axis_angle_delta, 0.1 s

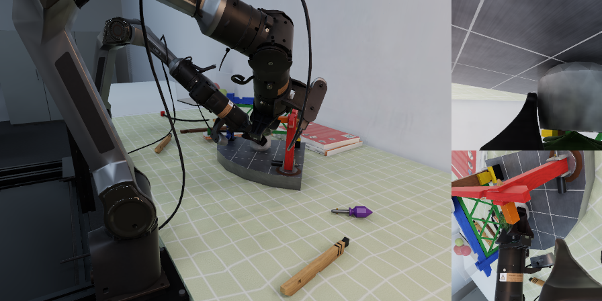R 302 -188 182, 43 59 -69, -64 -34 -69, 29. L 417 32 70, 72 -18 -67, 22 97 -2, 62. Camera -46 -676 337, 42 84 -34, 89 -45 0

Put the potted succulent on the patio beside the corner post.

right position: 0.0 0.0 0.0; rotation: -0.58 -0.78 -0.22 0.1; gripper: 3.0
left position: 0.0 0.1 -0.2; rotation: 0.77 0.34 0.53 0.5; gripper: 2.7
